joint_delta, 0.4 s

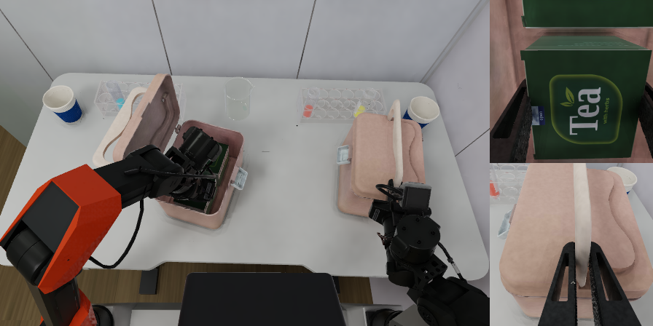R joints 30 72 -9 -41 -41 6, 262 -301 178, 95 -20 -24, -17 -98 14, 9. L joints -39 113 -74 33 6 -22, 293 112 67, 34 -9 -94, -27 -96 -1, 69. Camera 2 9 776, 46 -1 -89, 1 -100 2

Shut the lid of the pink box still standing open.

R508509511489494489527 L499504505492501499518
